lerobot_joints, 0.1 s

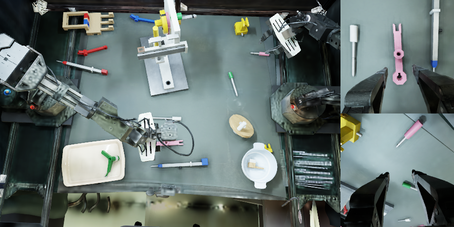R joints -72 -24 52 21 48 57, 213 -331 99, 14 32 -94, -75 -59 -31, 34. L joints -25 11 19 20 39 -46, -150 47 76, 4 -41 -91, -99 -11 0, 38. Camera -303 -5 972, 27 2 -96, 4 -100 -1
{"right_j1.pos": -72.2, "right_j2.pos": -23.7, "right_j3.pos": 52.3, "right_j4.pos": 20.8, "right_j5.pos": 48.1, "right_j6.pos": 56.8, "right_grip.pos": 54, "left_j1.pos": -25.2, "left_j2.pos": 10.8, "left_j3.pos": 19.1, "left_j4.pos": 19.7, "left_j5.pos": 39.5, "left_j6.pos": -45.8, "left_grip.pos": 59}

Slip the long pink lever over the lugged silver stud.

{"right_j1.pos": -77.1, "right_j2.pos": -20.3, "right_j3.pos": 51.0, "right_j4.pos": 21.9, "right_j5.pos": 49.8, "right_j6.pos": 61.1, "right_grip.pos": 53, "left_j1.pos": -25.2, "left_j2.pos": 10.8, "left_j3.pos": 19.1, "left_j4.pos": 19.7, "left_j5.pos": 39.5, "left_j6.pos": -45.7, "left_grip.pos": 59}
